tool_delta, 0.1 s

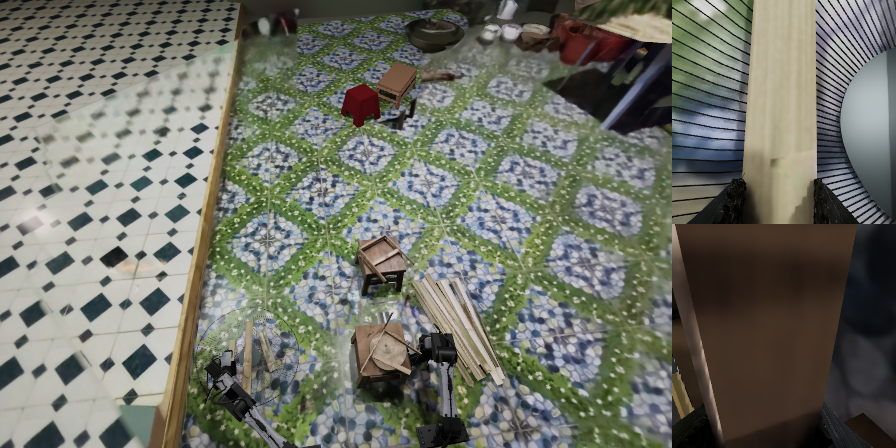R 338 1820 388, -79 57 -21, 57 82 6, 35. L -583 1853 408, -10 82 56, 99 4 11, 33. Camera 1897, 0 81 59, 100 0 0

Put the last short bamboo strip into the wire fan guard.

R500503501499500500465 L498505507494504499467
